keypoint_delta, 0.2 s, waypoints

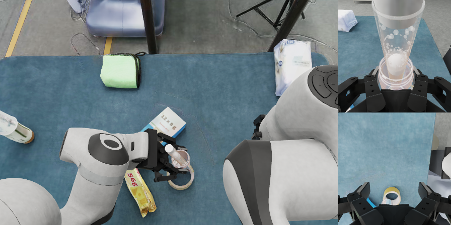R 195 572 128, 3 100 -2, 4 -2 -100, 85. L 16 712 151, 82 57 0, 1 -2 -100, 51. Camera 880, -3 92 39, 100 3 0

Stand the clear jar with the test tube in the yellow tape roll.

L501508486500503544500500464
